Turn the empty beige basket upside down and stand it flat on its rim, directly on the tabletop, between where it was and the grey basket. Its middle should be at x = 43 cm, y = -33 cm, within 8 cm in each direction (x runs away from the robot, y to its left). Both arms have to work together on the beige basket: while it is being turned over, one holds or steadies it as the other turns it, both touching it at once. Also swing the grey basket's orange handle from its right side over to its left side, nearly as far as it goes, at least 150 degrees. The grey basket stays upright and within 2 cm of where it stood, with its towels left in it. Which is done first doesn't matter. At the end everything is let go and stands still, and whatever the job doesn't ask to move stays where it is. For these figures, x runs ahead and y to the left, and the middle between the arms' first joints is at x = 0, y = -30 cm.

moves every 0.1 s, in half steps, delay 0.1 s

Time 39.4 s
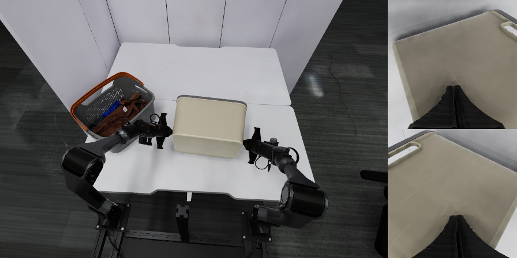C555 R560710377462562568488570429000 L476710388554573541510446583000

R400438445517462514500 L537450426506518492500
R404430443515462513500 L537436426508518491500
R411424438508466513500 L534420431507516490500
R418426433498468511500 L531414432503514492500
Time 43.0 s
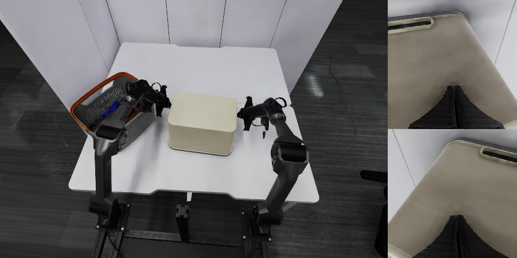C555 R557707412458580543488542410000 L472705424551583522512468594000

R416498485495482511500 L592502453492516487500
R416498485495482511500 L592502453492516487500
R417498483495482511500 L593502451490516486500
R417498483495482511500 L591502450490516486500
R417498483495482511500 L591502450492516487500
R417498483495482511500 L591502450492516487500
R426498489495486511500 L583504459491514489500
R436498495494488508500 L576504466489512491500
R457498500496492507500 L561504474488508492500
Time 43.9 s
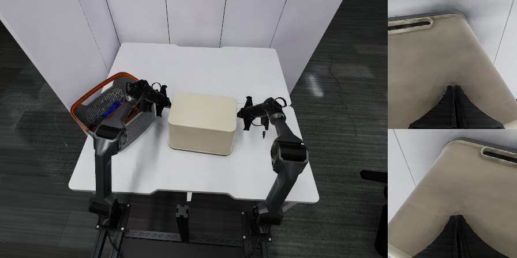C555 R557707413458580544488543410000 L473705425552583523512467594000

R474496502496494502500 L545504480489506495500
R492494497499496502500 L527502477491506496500
R511492495502496501500 L509502479494504498500
R521468483507496500515 L493496478497504498514
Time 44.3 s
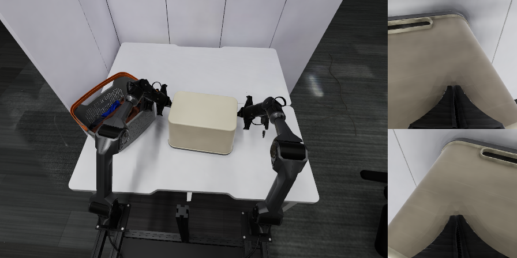C555 R557707413458580543487542410000 L473706426552582522511468594000

R532444473512496501515 L476490479498504499507
R531438475513496499510 L472484484
R526420469518498498521 L465452481507500497511
R518410459519498496520 L456428475511500498514
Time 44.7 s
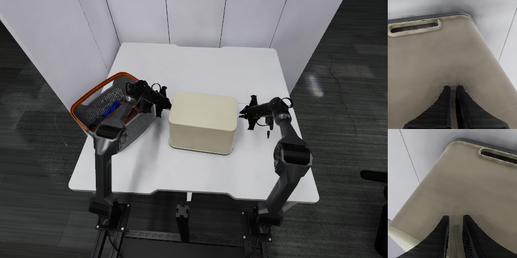C555 R562700409458578546487546412025 L471706423553582520513469594011

R510398449524496497529 L457408467517500497525
R507394447527496496521 L461400462519500496519
R504426462519496496510 L473420465517500497527
R502458479511498498500 L482442473513498499519
